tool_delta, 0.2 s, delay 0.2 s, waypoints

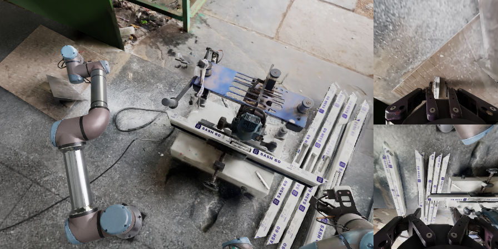R 482 827 97, 24 87 43, -88 1 47, 88. L -669 1216 993, -15 91 38, -93 0 -37, 35. Camera 1253, 0 90 44, 100 0 0

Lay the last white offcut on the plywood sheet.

L499500492499500501501
